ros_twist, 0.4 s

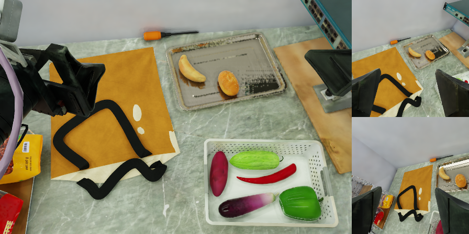R 286 -207 445, 93 36 -2, 27 -73 -63, 88. L 304 171 457, 90 -42 -15, -40 -91 11, 88. Camera 21 38 804, 46 -3 -89, -8 -100 -1

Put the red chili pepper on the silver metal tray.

right_twist: {linear: {x: -0.034, y: 0.125, z: -0.112}, angular: {x: -0.56, y: 0.04, z: 0.69}}
right_gripper: {position: 0.088}
left_twist: {linear: {x: 0.000, y: 0.000, z: 0.000}, angular: {x: 0.00, y: 0.00, z: 0.00}}
left_gripper: {position: 0.088}
